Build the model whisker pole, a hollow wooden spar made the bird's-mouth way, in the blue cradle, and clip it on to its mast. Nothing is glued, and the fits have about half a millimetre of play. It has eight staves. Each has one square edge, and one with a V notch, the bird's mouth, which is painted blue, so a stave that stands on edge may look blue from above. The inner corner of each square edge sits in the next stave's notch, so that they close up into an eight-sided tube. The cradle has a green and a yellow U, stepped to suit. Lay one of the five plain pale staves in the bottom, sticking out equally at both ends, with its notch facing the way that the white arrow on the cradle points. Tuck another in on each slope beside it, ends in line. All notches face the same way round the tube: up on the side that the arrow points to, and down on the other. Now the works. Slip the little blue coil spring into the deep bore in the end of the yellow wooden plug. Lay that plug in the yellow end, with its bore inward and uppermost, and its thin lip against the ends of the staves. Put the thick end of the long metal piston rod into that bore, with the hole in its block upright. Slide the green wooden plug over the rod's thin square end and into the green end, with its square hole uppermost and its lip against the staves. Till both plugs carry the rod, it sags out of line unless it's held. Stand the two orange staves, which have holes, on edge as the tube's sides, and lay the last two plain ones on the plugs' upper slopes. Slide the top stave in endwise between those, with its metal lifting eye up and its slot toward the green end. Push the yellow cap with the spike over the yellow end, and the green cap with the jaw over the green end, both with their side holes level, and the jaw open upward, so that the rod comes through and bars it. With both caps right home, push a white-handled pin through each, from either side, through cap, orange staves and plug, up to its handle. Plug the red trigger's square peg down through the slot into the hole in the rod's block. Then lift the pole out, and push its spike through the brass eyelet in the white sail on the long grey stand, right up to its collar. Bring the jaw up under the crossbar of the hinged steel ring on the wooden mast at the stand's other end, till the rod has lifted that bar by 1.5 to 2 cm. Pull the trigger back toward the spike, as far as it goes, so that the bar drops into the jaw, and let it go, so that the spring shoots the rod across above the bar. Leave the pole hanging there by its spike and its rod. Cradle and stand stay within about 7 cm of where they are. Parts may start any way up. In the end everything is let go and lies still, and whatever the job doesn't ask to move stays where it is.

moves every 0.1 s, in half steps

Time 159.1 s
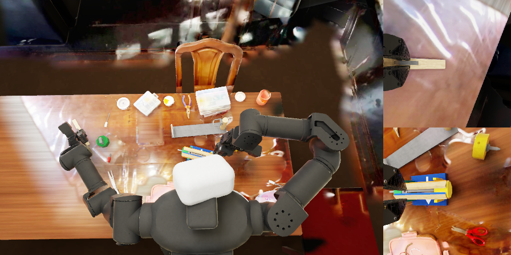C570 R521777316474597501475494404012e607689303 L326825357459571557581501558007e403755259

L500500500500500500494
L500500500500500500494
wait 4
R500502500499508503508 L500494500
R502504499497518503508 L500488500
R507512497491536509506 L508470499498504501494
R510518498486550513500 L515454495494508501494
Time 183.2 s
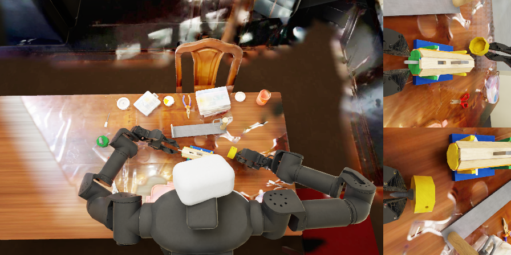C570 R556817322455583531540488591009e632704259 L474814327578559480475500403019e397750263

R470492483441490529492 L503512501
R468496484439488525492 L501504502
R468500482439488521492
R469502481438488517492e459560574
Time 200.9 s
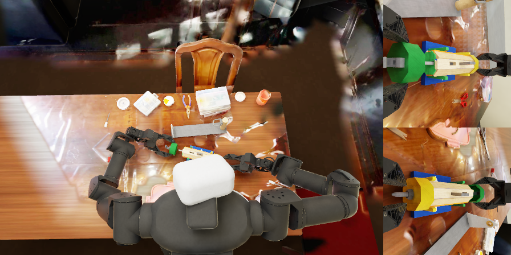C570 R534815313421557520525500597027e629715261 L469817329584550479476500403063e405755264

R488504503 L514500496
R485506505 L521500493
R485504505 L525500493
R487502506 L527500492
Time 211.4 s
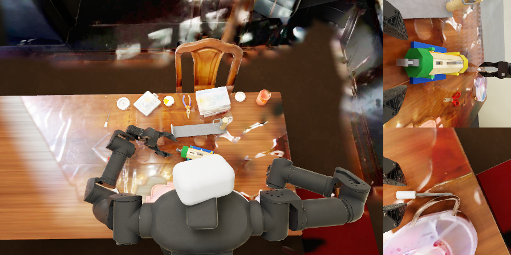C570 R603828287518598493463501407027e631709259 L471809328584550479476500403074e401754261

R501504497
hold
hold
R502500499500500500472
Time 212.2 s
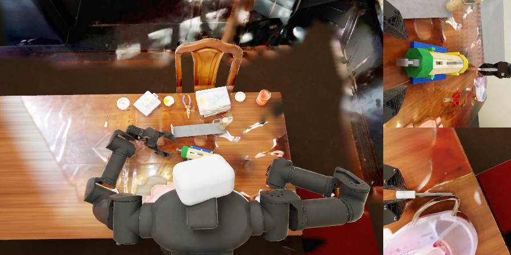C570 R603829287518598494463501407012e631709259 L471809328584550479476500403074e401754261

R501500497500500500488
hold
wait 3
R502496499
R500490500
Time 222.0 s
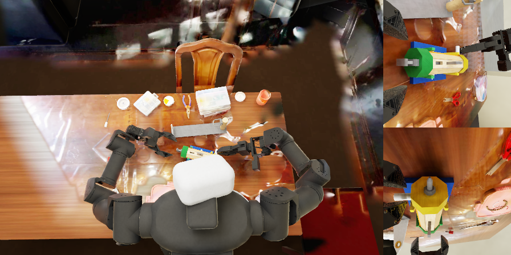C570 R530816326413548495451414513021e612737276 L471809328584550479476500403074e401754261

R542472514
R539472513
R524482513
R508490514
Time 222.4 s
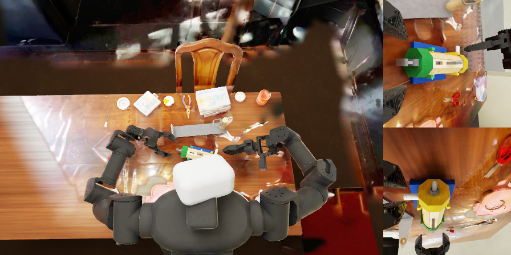C570 R537813327413549495451414513021e615734276 L471809328584550479476500403074e401754261

R500494511
R500494509
R500494509
R500494511
R500496511
R500496511
R500496511
R500496511
R500494509
R498494510
R498494510
R500494509
R500494509
R500496511
R500496511
R500496511
R500494509
R500494509
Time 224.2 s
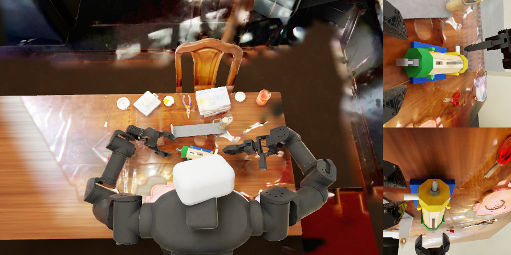C570 R537813327413549495451414513021e615734276 L471809328584550479476500403074e401754261

R500494509 L483500506498494505460
R500494511 L467498510497488508460
R500494511 L430498521494474516463
R500496509 L405498528491464524481
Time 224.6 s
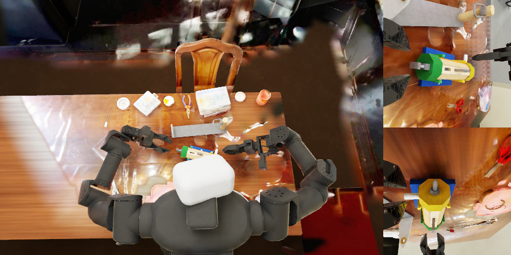C570 R537812327413549495451414513021e615734276 L461809332581557488490494401036e396750257

R500496509 L380496535491456528493
R500496509 L373496535490450526500
R501498506 L369500535489448525500
L369502535491446524500
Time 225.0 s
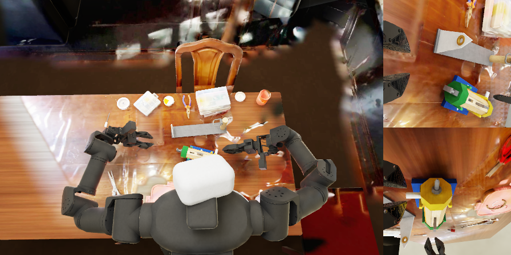C570 R537812328413549496451414513021e615733276 L436809340569571511528488405033e386743249

L370504537494444520500e487490462
L371506534497444517500e499502468
L374510537499442513500
L372512538499442513500
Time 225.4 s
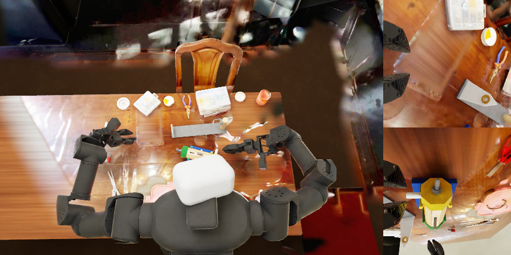C570 R537812328413549496451414513021e615733276 L409811347550580535565492424033e385742244

L374518537501442508500
L372520538505442506500
L372526536506442504500
L374526537508442503500
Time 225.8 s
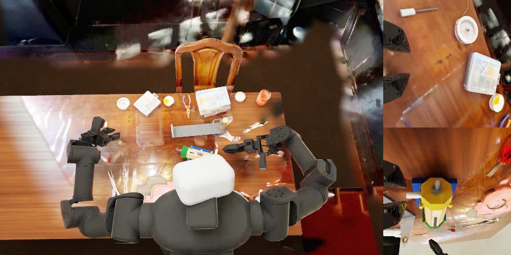C570 R537812328413549496451414513021e615733276 L382816355527580554590499457033e390747243

L383526533509446500500e542540520
L393524531513450499500e543538527
L426518525510464498500
L452512515505476498500
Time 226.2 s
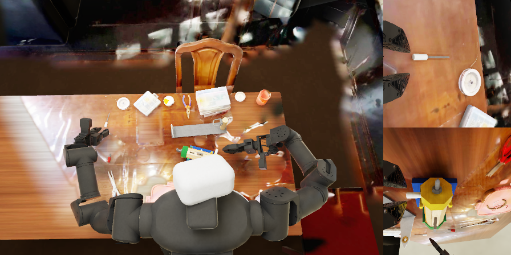C570 R537812328413549496451414513021e615733276 L365820360510577564599501484033e396752247

L476504511504488498500
L493502503
hold
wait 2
L501512508
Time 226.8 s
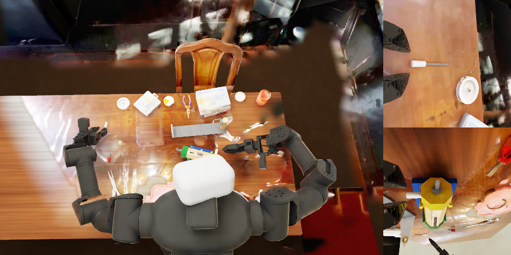C570 R537812328413549496451414513021e615733276 L362820362507575565599501489033e397753249

L504522518
L508530523
L508530523
L506526519
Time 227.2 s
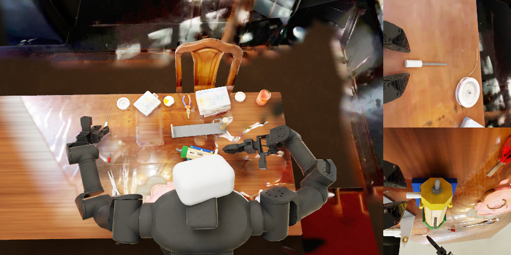C570 R537812328413549496451414513021e615733276 L362825365507575565599501489033e398753253

L506522517
L503516512
L501512508
L502506504
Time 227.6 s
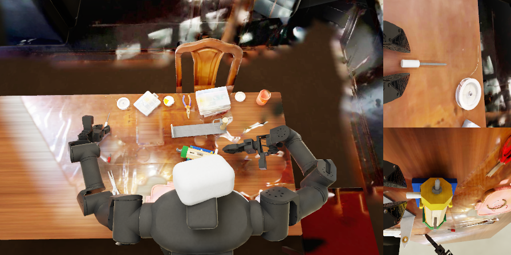C570 R537812328413549496451414513021e615733276 L362828368507575565599500489033e399753257

hold
hold
hold
L502502499500500500467
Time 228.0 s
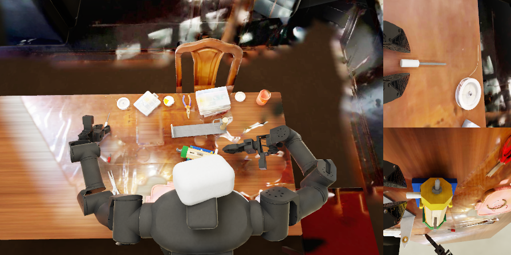C570 R537812328413549496451414513021e615733276 L363828368507575565599500489033e399753257

L500502500500500500467
L500500500500500500476
L500500500500500500489
L500500500500500500489
L500500500500500500489
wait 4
L500494500
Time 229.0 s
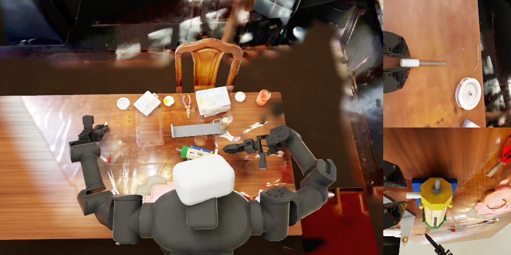C570 R537812328413549496451414513021e615733276 L363828368507575565599500489012e399753257

L500490500
L505472506501502502490
L511458510503504501490
L535444533508512503490
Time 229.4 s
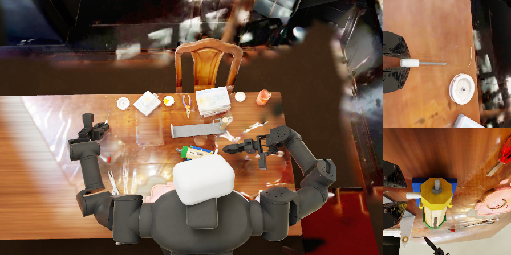C570 R537812328413549496451414513021e615733276 L365822370508575566599501487012e399753257

L554442546511516506490
L581442562514522507490
L599446569516526506490
L614448567518528505490
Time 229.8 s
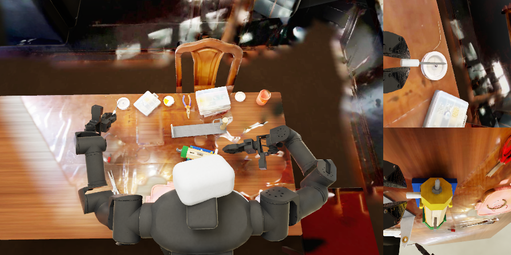C570 R537812328413549496451414513021e615733276 L381811382515568572596508472012e400754258

L617450559520528504490
L622452550519528502490
L623454543516528502490
L628454534515528500490
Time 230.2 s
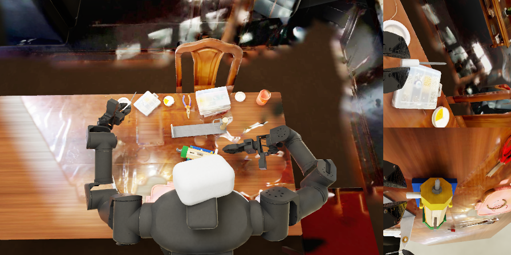C570 R537812328413549496451414513021e615733276 L402803391527560575590513458012e403755260

L631454526517528499490
L634458514516528497490e533518505
L635462507514526496490e535520504
L637464497515526493490
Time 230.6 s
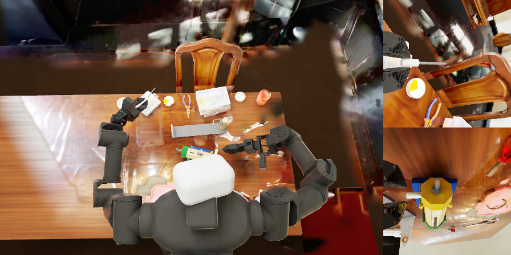C570 R537812328413549496451414513021e615733276 L431793395544550575579518442012e409758262

L635466487513526494490
L633472473509526491490
L634472466510526489490
L631478454508524488490
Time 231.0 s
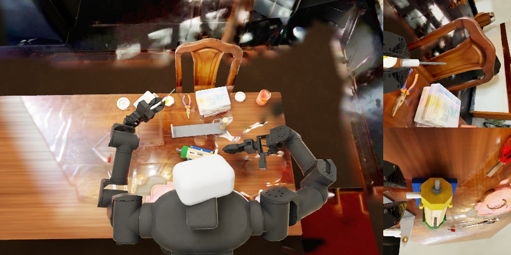C570 R537812328413549496451414513021e615733276 L457787390559541569569518430012e414761260

L629482446505524487490
L624482435504524485490
L618484427503522483490e534520463
L611488415499520483490e532520455
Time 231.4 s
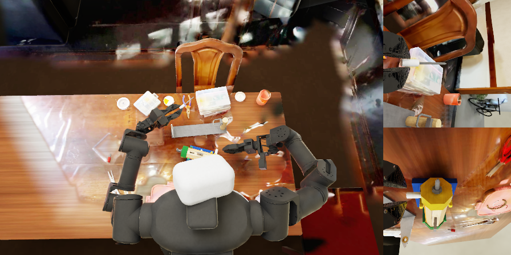C570 R537812328413549496451414513021e615733276 L481784377573533560559514420012e419765253

L606490408496518482490
L594492398493518479490
L586496390490516478490
L572500382483512477490
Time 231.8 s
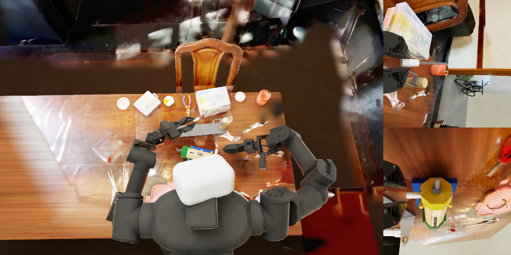C570 R537812328413549496451414513021e615733276 L499782357584524549551501414012e423767241

L562502375480508476490
L542512371472502477490e497488401
L528518369465498476490e491478394
L500532368460490479490
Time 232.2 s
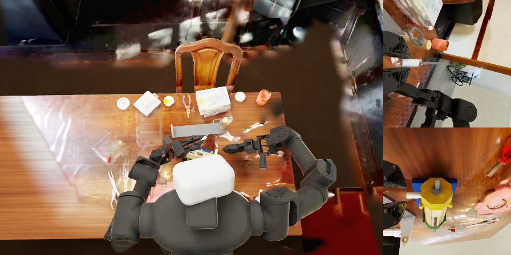C570 R537812328413549496451414513021e615733276 L507784331587519545548474416012e424764222

L476540375452482482490
L451552386449476488490
L434556398449470494490e498430384
L417564410450466501490e495424397
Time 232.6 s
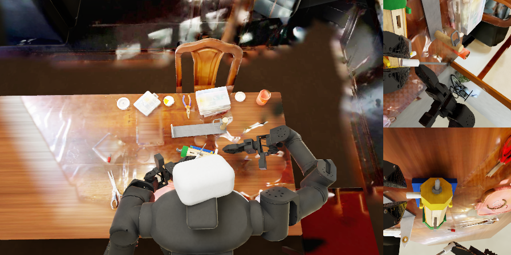C570 R537812328413549496451414513021e615733276 L498794310580529552559444441012e426753198

L408568414452466506490
L405568427458466508490
L409566434461468511490
L428566453472476511490e487460471
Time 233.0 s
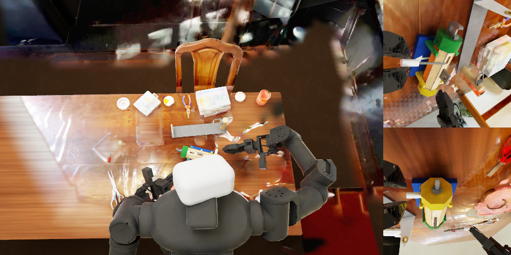C570 R537812328413549496451414513021e615733276 L480807296565550558572436474012e429741184

L450560468483484506490e469476490
L475552478491494504490
L492538488
L499516498e482502508
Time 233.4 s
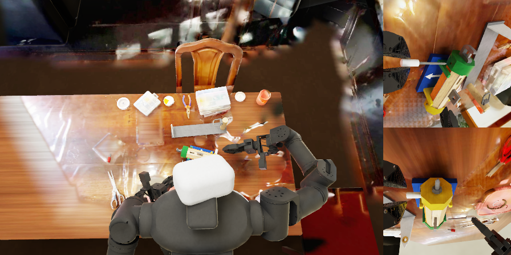C570 R537812328413549496451414513021e615733276 L475816293561554558575436482012e425738183

L500506500e481500506
hold
hold
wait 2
L502500504
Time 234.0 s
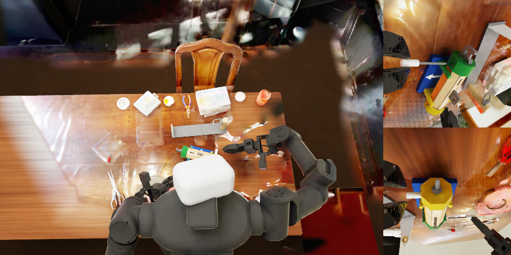C570 R537812328413549496451414513021e615733276 L475816293561554558575436482012e423738184

L503500507
L503500512
L503500512e474508516
L503500512e472506515
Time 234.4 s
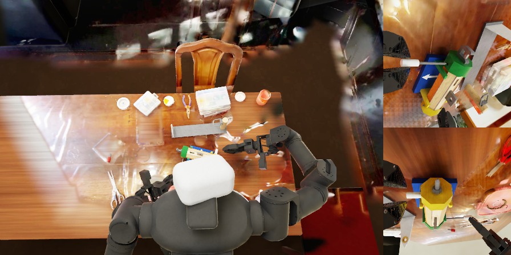C570 R537812328413549496451414513021e615733276 L476816295561554558575436482012e422740186

L503502507
L504500509
L504500509
L503500507
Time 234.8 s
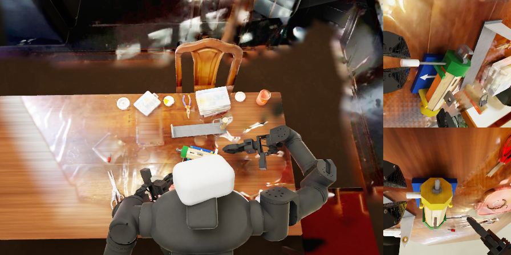C570 R537812328413549496451414513021e615733276 L476816297561554558575436482012e420741188

L503500507e485504511
L502500504e484502509
hold
hold
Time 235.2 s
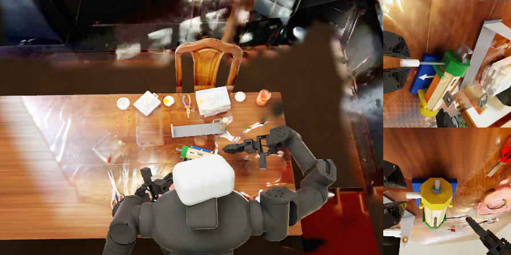C570 R537812328413549496451414513021e615733276 L477816298561554558575436482012e418742189

hold
L502500504
L501500508
L503500512
L502500514
L503498516
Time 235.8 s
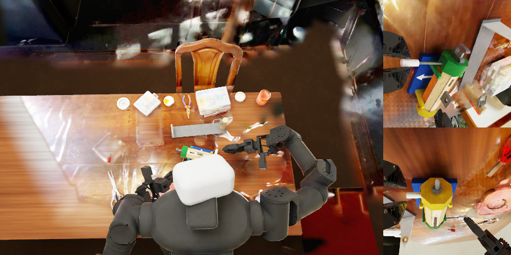C570 R537812328413549496451414513021e615733276 L477816300561555557575436482012e418743190

L503498516
L503498516
L504500518e491510515
L504500518e492512517
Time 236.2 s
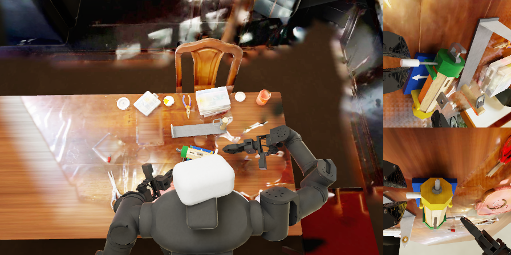C570 R537812328413549496451414513021e615733276 L478816302561555558575436482012e418745193

L504498518
L504498518
L505498520
L505498520
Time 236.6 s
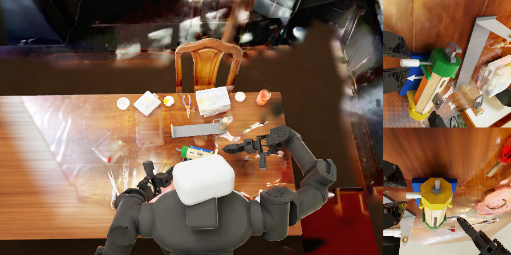C570 R537812328413549496451414513021e615733276 L479816306561555557575436482012e418748195

L505498520
L505498520
L505498520
L504498518
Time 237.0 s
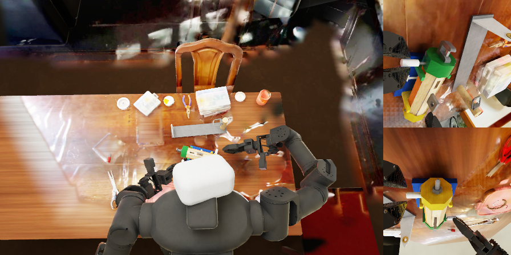C570 R537812328413549496451414513021e615733276 L480816309561555557575436482012e418750198

L504498518
L503498516
L502498514
L501498513e491504513
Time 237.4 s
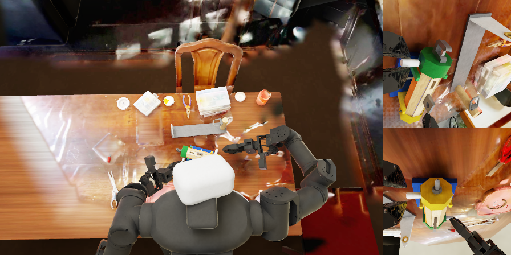C570 R537812328413549496451414513021e615733276 L480816312561555557575436482012e418752200

L503498512e490504511
L501498508
L500498504
L499498503
L499498503
L499498503
L499498503
L499498503
L499498503
L499498503
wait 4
L499498503500500500514
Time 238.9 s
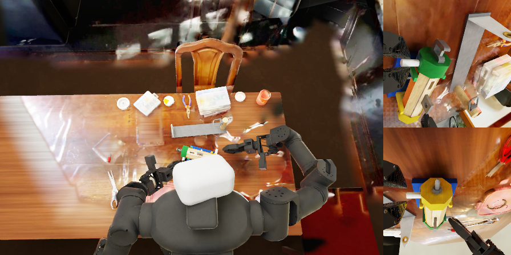C570 R537812328413549496451414513021e615733276 L481816313561555557575436482013e417752202

L501498502500500500511
L501498502500500500509
L502504495
L502504495
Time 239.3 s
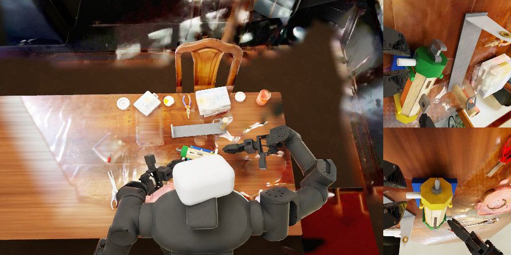C570 R537812328413549496451414513021e615733276 L480816314561554558575436481021e417752202

L502504495
L501504493
L498502490
L494498487
L484488479
L478482471
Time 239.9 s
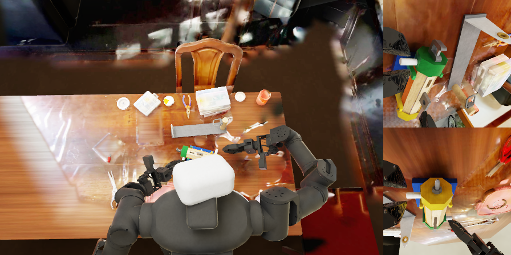C570 R537812328413549496451414513021e615733276 L479814313561554558574436481021e416751200

L472482467
L472482467
L482490480
L495498489
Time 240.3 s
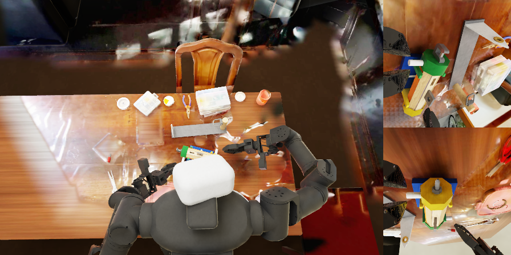C570 R537812328413549496451414513021e615733276 L474810308561554558575436481021e413746196

L502502495
L502504495
L500504496
L500504496
L500504496
L500504496
L500504496
L500502496
L500502496
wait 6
L484498498503498503507
L466498498505498506507
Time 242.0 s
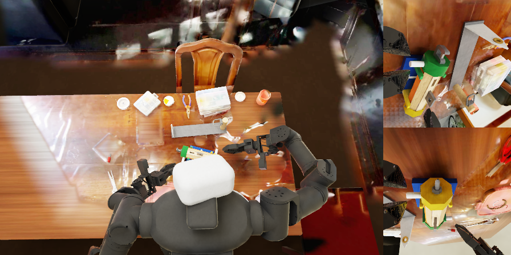C570 R537812328413549496451414513021e615733276 L472810307560554559575437481024e413744194

L428498497508494512506
L400496497513490518500
L376498493514488522500
L368500490514488522500
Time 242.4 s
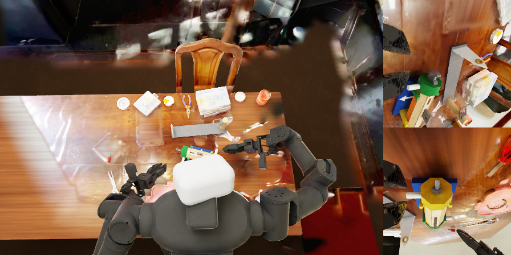C570 R537812328413549496451414513021e615733276 L452809307549555568584449480027e411736188

L357506490513486525500e517464464
L357510490512486527500e524474470
L358512492512484527500
L360514491512484526500
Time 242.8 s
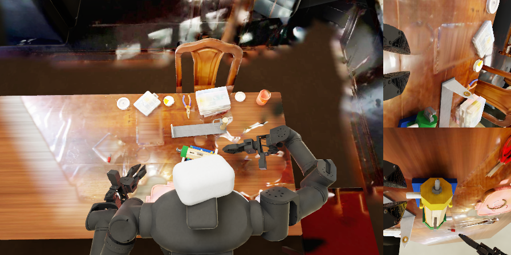C570 R537812328413549496451414513021e615733276 L424810306532555577593467484027e414731183

L361520488511486524500
L360524491512486526500
L360528491510486526500
L362530492510486526500
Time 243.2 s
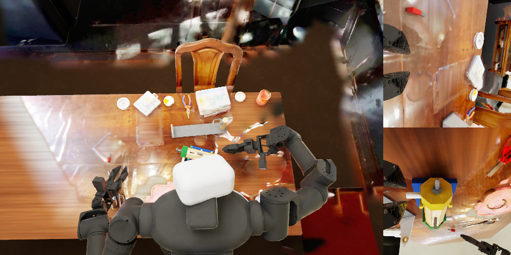C570 R537812328413549496451414513021e615733276 L397815304516553583599486490027e415733184

L372530494509486525500
L383530494507486521500
L417522496505490515500
L444514497504492509500
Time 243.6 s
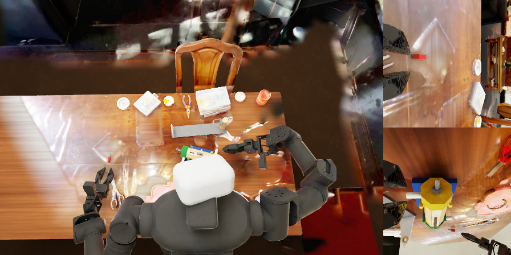C570 R537812328413549496451414513021e615733276 L378820303503551586600499497027e415738187

L472506502502496505500
L489502500
hold
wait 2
L498508516
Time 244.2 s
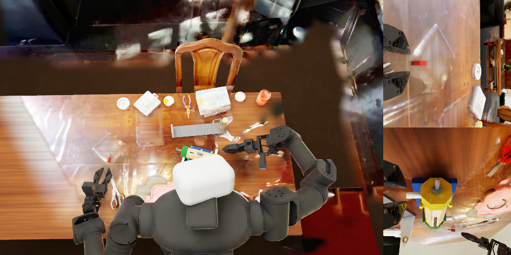C570 R537812328413549496451414513021e615733276 L375820303500550587600502499027e415740189

L501516530
L502524543501498497500
L503528545
L503524540
